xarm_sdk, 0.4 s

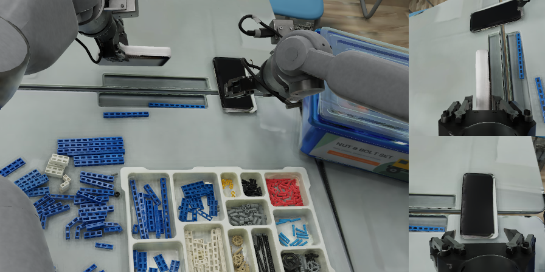R 687 -186 55, 45 -2 -89, 4 -100 4, 88. L 766 74 91, 38 -42 -83, -91 -3 -41, 33. Camera 9 196 864, 55 -27 -79, -15 -96 22
right.set_servo_cartesian([686.6, -186.3, 54.7, 177.5, -26.9, 3.6])
right.set_gripper_position(849)
left.set_servo_cartesian([766.3, 73.9, 90.7, -153.7, -23.0, -99.3])
left.set_gripper_position(320)

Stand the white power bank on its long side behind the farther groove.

right.set_servo_cartesian([692.4, -187.7, 49.8, 180.1, -24.8, 0.5])
right.set_gripper_position(850)
left.set_servo_cartesian([772.0, 76.0, 85.4, -153.0, -22.9, -99.5])
left.set_gripper_position(0)
